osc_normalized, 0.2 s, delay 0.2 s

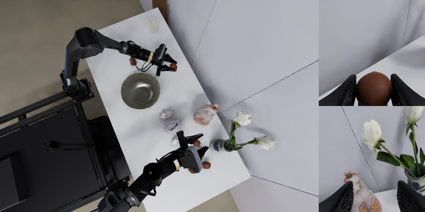R 432 -218 311, 95 10 -30, 0 -95 -30, 48. L 522 183 136, 75 -59 -30, -62 -78 -2, 36. Camera 279 -163 953, 10 21 -97, 91 -41 0

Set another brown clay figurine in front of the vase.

[0.000, 0.000, 0.000, 0.000, 0.000, 0.000, 0.05, -0.049, -0.188, 0.037, 0.011, -0.010, -0.062, 1.00]
